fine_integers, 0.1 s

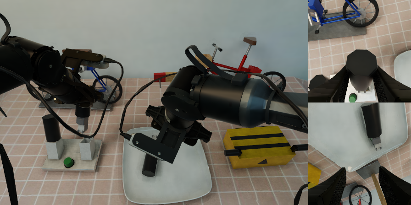R 302 -26 138, 35 2 -93, 41 90 18, 51. L 383 211 175, 47 2 -88, -17 -98 -12, 36. Camera 15 16 541, 70 1 -72, 0 -100 -2
30219,-2599,13821,6309,27182,1477,5140,38286,21074,17497,-29610,2986,-7426,3614

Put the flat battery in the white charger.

29381,384,11847,4659,27602,804,5210,38461,21418,18370,-30030,1338,-8530,0
